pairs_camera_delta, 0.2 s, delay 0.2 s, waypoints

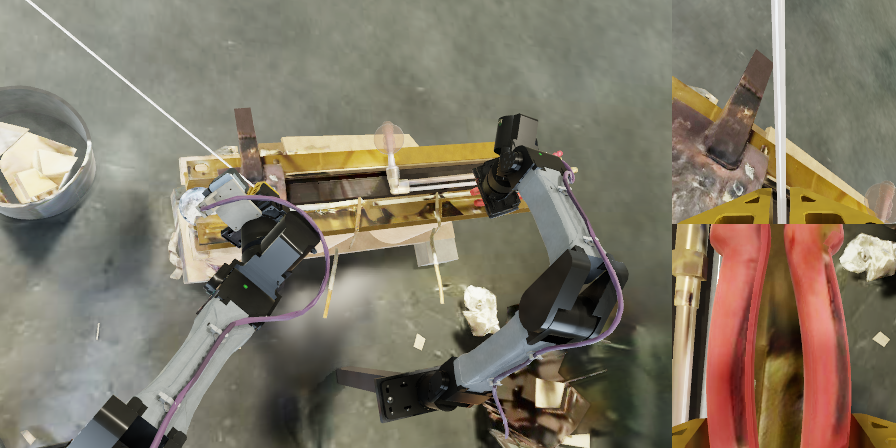R 321 -63 1096, 13 15 98, 29 94 -18, 50. L -126 -53 849, -15 -72 68, 81 -48 -33, 2. Camera 973, 32 -21 -93

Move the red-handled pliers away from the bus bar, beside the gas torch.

R: position x=+42 y=-23 z=+5 rotation rx=+3.9 ry=+3.7 rz=+1.5 grip=-41 | L: position x=+0 y=-1 z=-1 grip=-2
